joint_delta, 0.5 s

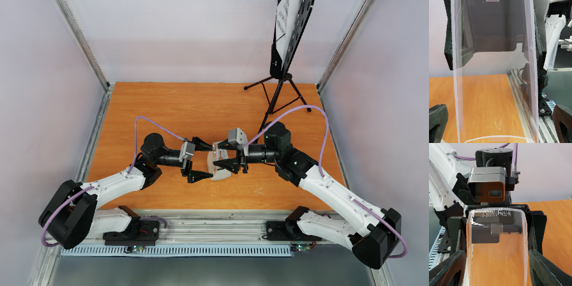R joints 40 57 48 -10 -43 -13, 170 -14 302, 9 97 -23, 100 -10 -1, 54. L joints -34 70 28 42 62 1, 170 10 253, -11 -99 0, -99 11 -2, 91. Camera -172 6 942, 51 -1 -86, 0 -100 1

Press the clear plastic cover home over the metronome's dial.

R533468473451662566495 L585471544353538429501
